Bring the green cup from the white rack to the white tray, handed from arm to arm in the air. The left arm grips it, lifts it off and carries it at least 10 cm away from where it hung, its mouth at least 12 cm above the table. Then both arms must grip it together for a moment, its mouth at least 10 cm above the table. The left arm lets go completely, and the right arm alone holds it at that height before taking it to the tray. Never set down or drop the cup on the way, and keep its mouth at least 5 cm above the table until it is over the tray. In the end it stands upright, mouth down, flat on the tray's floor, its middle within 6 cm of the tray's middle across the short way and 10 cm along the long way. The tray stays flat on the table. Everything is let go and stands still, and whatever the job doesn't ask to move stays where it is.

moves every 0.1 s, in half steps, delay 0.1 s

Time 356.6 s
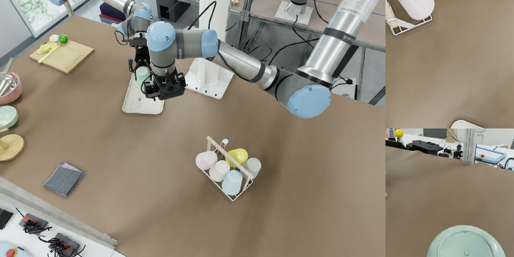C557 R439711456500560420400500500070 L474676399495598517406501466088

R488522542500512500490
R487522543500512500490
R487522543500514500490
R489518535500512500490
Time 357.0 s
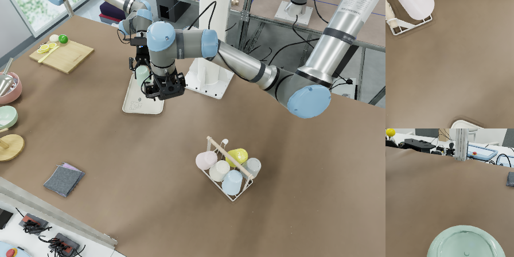C557 R438714461495560420400500505070 L474676399495598517406501466088

R490522532500510500490
R491526530500510500490
R493532529500510500490
R491538530500512500490
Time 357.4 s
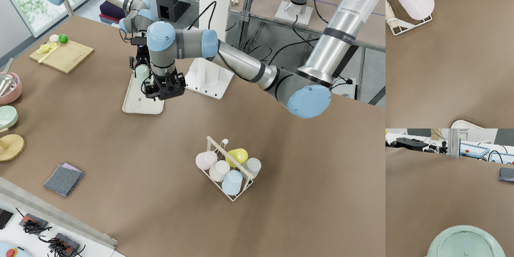C557 R437717464492560420401500510070 L474676399495598517406501466088

R491542530500512500490
R491542530500512500490
R491542530500512500490
R492534524502510499490
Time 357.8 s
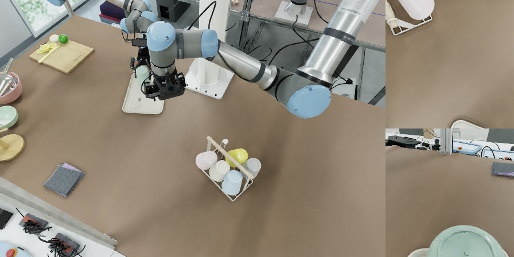C557 R435722468487560421401500516070 L474676399495598517406501466088

R495534521502506499490
R495534516
R498534513500502500490
R499534512
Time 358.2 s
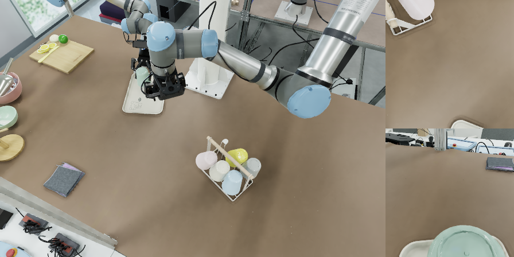C557 R434725470486560422402500518070 L474676399495598517406501466088

R500532509
R500530509500502500490
R501528506
R501524506
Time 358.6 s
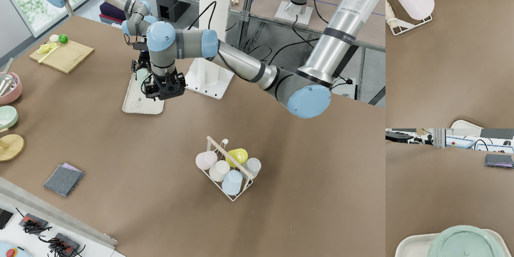C557 R434729471485560421402500518070 L474676399495598517406501466088

R501522506
R501520506
R503518505499502498490
R503514505
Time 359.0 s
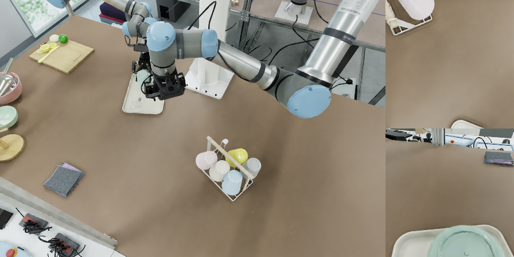C557 R434732472485560422402499519070 L474676399495598517406501466088

R502514504
R504512503
R504512503
R503512501
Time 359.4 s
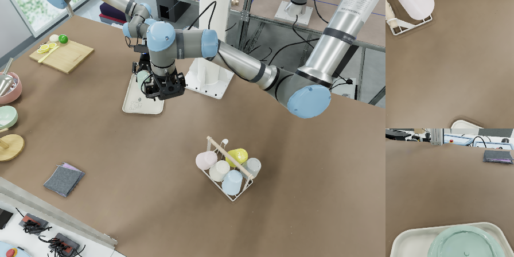C557 R434733472484560421402500520070 L474676399495598517406501466088

R503510501
R503510501
R503510501
R503510501
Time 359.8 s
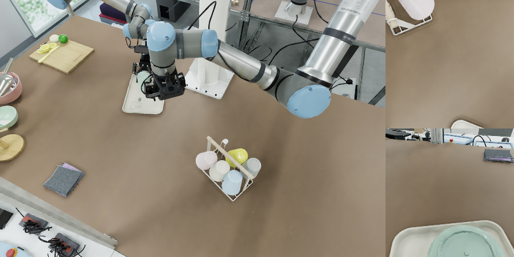C557 R434734472484560421402500520070 L474676399495598517406501466088

R503510501
R503510501
R501508502
R501508502
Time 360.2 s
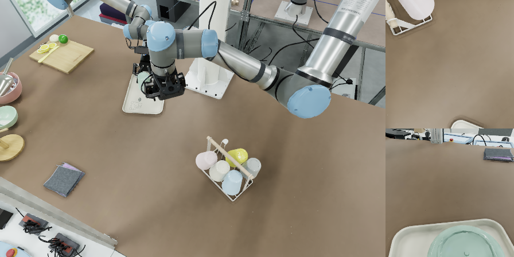C557 R434735472484560421402500520070 L474676399495598517406501466088

R501508502
R503508501
R502508499
R502506499
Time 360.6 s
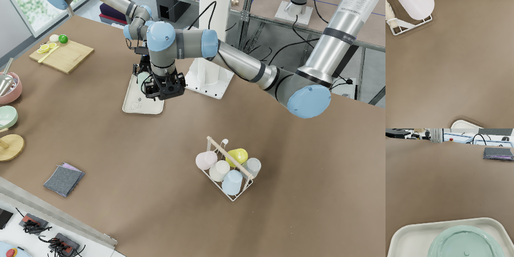C557 R434736472484560421402500520070 L474676399495598517406501466088

R502504499
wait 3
R503510501
R500520500
R500526500
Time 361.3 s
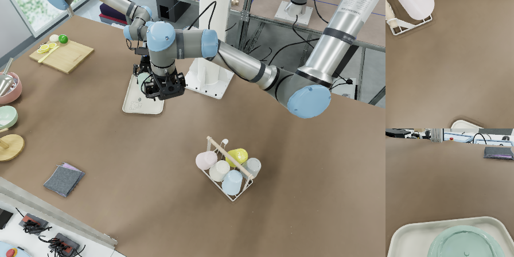C557 R434737472484560422402500520070 L474676399495598517406501466088

R500524500
R500526500
R500524500
R500526500
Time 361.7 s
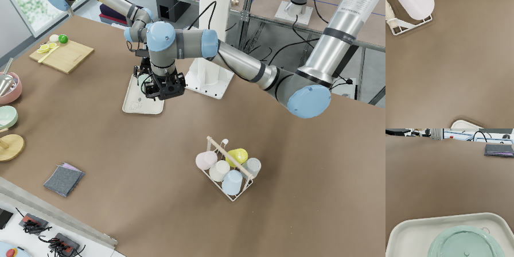C557 R434740472484560422402500520070 L474676399495598517406501466088

R500524500
R500524500
R500522500
R500520500
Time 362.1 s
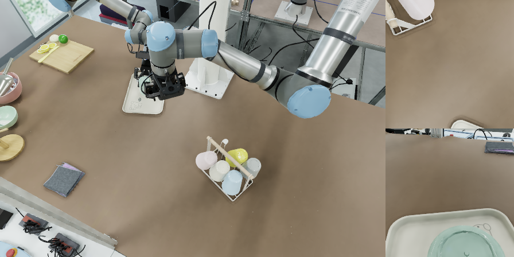C557 R434744472484560422402500520070 L474676399495598517406501466088

R498516501
R498514501
R498512501
R500512500
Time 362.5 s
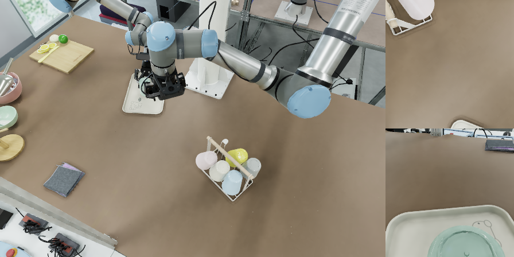C557 R434745472484560422402500520070 L474676399495598517406501466088

R500510500
R500510500
R500508500
R500508500
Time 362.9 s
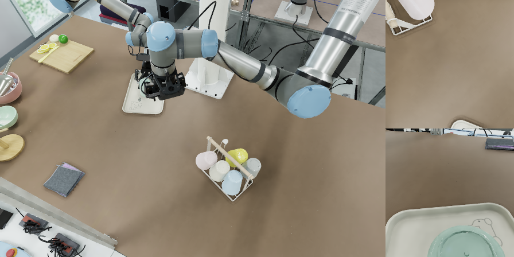C557 R434747472484560422402500520070 L474676399495598517406501466088

R500508500
R500506500
R500506500
R500508500
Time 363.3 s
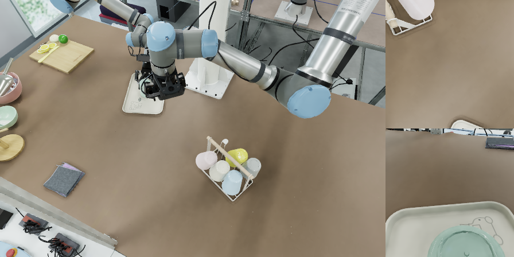C557 R434748472484560422402500520070 L474676399495598517406501466088

R498508501
R498508501
R498508501
R500508500
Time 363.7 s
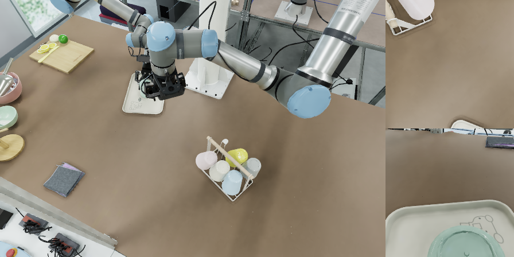C557 R434749472484560422402500520070 L474676399495598517406501466088

R500506500
R500504500
hold
hold
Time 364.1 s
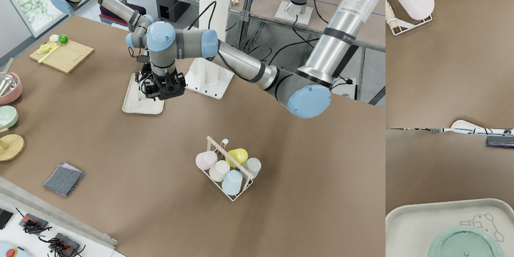C557 R434749472484560422402500520070 L474676399495598517406501466088

hold
hold
R500500500500500500519
R500500500500500500519
R500500500500500500519
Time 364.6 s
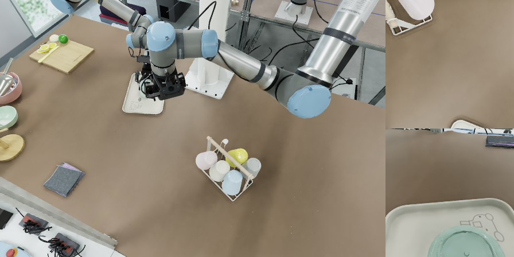C557 R434749472484560422402500520070 L474676399495598517406501466088

R500500500500500500519
R500500500500500500519
R500500500500500500506
hold
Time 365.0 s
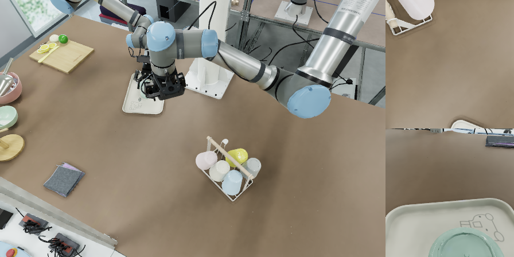C557 R434749472484560422402500520088 L474676399495598517406501466088

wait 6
R500490504
R501480511
R502468517
R502472517
R502468517
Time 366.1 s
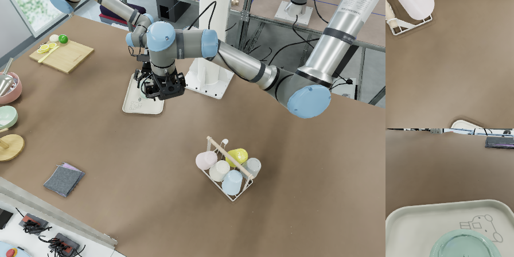C557 R434747473484560421402500520088 L474676399495598517406501466088

R503464514
R503460514
R504456516
R502454517
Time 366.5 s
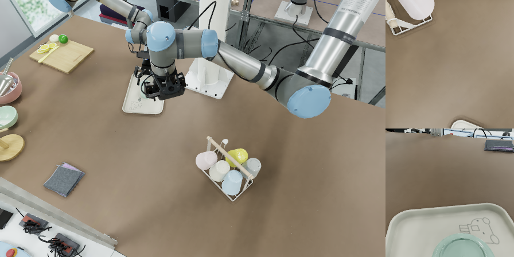C557 R435742475484560421402500520088 L474676399495598517406501466088

R502452517
R501458515
R502456512
R501456511
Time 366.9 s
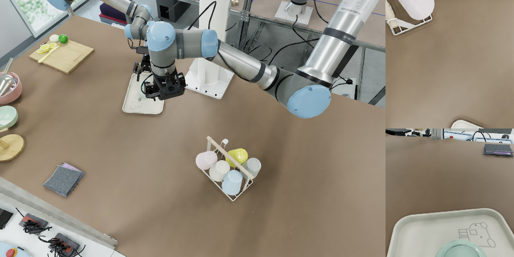C557 R435738477484560421402500520088 L474676399495598517406501466088

R503454510
R502452508
R502450508
R502450508
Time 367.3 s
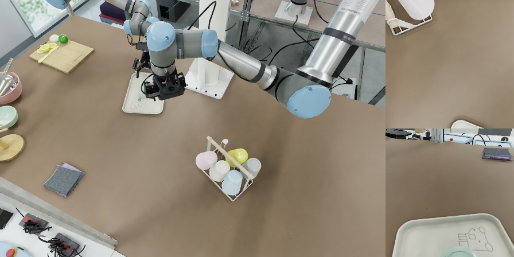C557 R435731478484560421402500520088 L474676399495598517406501466088

R501458506
R501458506
R501458506
R501458506
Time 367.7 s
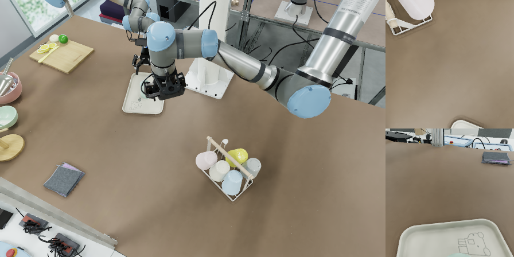C557 R435727479484560421402500520088 L474676399495598517406501466088

R500468504
R500478504
R499486503
R499492503
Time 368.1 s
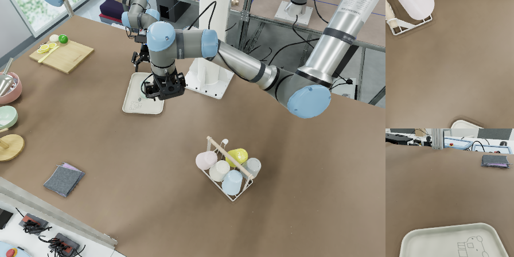C557 R435723479484560421402500520088 L474676399495598517406501466088

R498496501
hold
hold
hold
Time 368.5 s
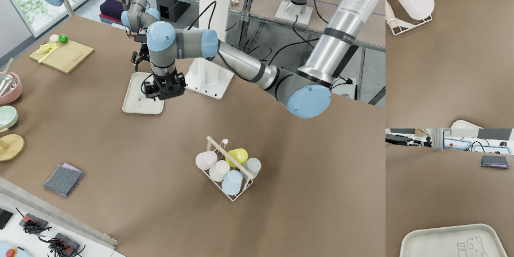C557 R435723479484560422402500520088 L474676399495598517406501466088

hold
hold
hold
hold
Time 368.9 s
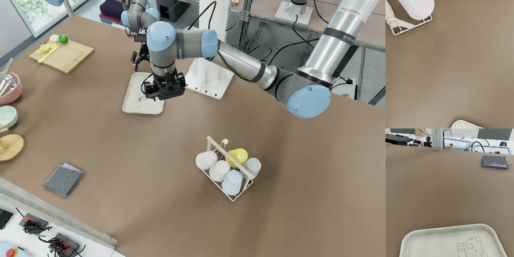C557 R435723479484560422402500520088 L474676399495598517406501466088

hold
hold
hold
hold
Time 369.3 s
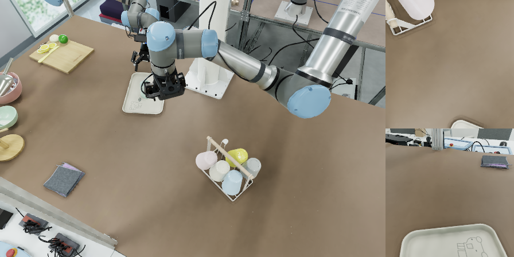C557 R435723479485560422402500520088 L474676399495598517406501466088

hold
hold
hold
hold
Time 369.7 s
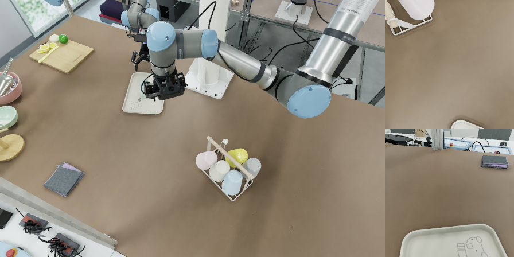C557 R435723479485560422402500520088 L474676399495598517406501466088

done
